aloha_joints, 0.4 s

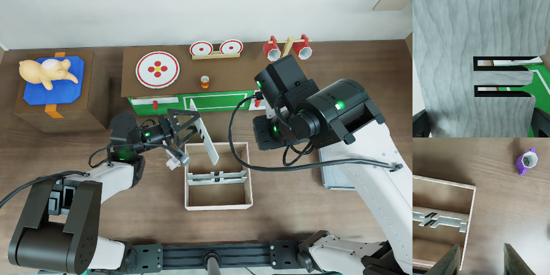R joints 29 86 95 -86 6 19, 265 -122 272, 25 3 -97, 16 -99 1, 30. L joints -10 97 32 56 60 99, 340 50 179, 36 -93 -9, -2 9 -100, 77. Camera 68 28 791, 35 -1 -94, -3 -100 0
[-0.171, 1.695, 0.553, 0.975, 1.046, 1.731, 0.82, 0.505, 1.498, 1.666, -1.493, 0.102, 0.329, 0.32]

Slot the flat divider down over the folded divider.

[-0.324, 1.869, 0.788, 1.086, 1.086, 1.798, 0.76, 0.505, 1.498, 1.666, -1.493, 0.102, 0.329, 0.32]
